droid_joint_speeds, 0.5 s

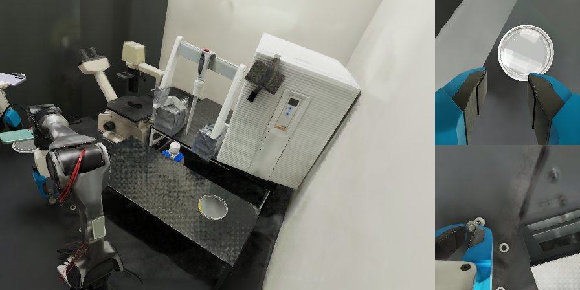R joints 68 94 -76 -1 62 136, 150 52 64, 6 15 -99, 91 -42 0, 16. L joints 22 67 -64 3 69 132, 250 382 97, 27 13 -95, 39 -92 -1, 44. Camera -242 -525 782, 82 19 -54, 38 -88 27

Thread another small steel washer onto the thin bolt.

[0.00, 0.14, -0.11, 0.00, 0.07, 0.00, 0.99, 0.00, 0.00, 0.00, 0.00, 0.00, 0.00, 0.72]
